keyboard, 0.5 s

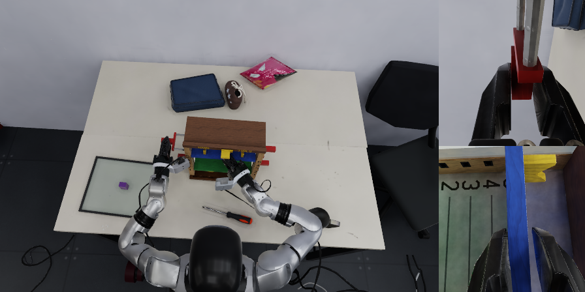R 29 891 380, -59 -1 81, 1 -100 -1, 20. L -161 895 429, 8 0 100, 0 100 0, 16. Camera 1096, 2 91 42, 100 -2 0

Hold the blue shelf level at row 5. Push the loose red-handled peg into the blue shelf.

R> a1 s1 x9 L> d12 s2 x4
